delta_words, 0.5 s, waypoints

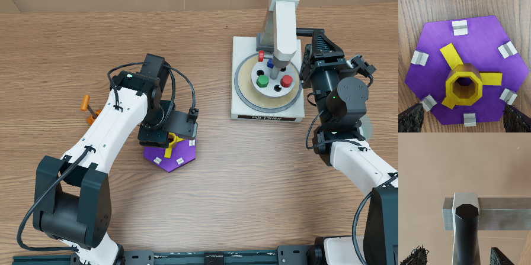R 260 652 445, -13 -1 99, 0 100 1, 46. L -82 810 284, 17 98 -2, -14 1 -99, 61. Camera 903, 1 94 33, 100 -1 0

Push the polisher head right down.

R right 2 down 17 tipnear 2 open 1 L down 3 away 1 tipnear 1 open 1
